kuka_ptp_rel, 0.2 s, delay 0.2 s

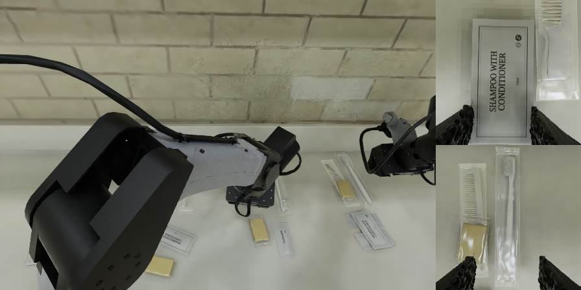R joints -27 102 76 -38 -13 -28, 395 -388 104, 47 1 -88, 6 -100 2, 50. L joints -45 118 84 -36 -15 -34, 358 -64 38, 41 -5 -91, -14 -99 -1, 45. Camera 3 33 548, 73 -4 -69, -3 -100 3

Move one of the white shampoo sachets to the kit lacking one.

R: PTP_REL {A1 -1.82, A2 -5.70, A3 -5.58, A4 -0.91, A5 -0.89, A6 -2.75}
R: GRIP(93.8)
L: PTP_REL {A1 -0.03, A2 0.04, A3 -0.14, A4 0.28, A5 -0.09, A6 -0.03}
L: GRIP(58.3)
